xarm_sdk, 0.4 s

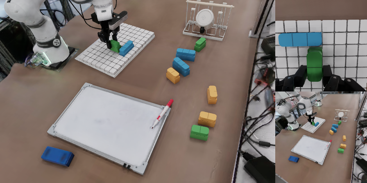R 311 128 75, -2 0 -100, -18 -98 0, 30. Camera 878 -592 740, -35 54 -77, 90 42 -11
arm.set_servo_cartesian([310.8, 127.7, 75.2, 179.9, 1.0, -10.6])
arm.set_gripper_position(401)

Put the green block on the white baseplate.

arm.set_servo_cartesian([313.3, 126.9, 66.1, 180.0, 0.7, -10.6])
arm.set_gripper_position(0)
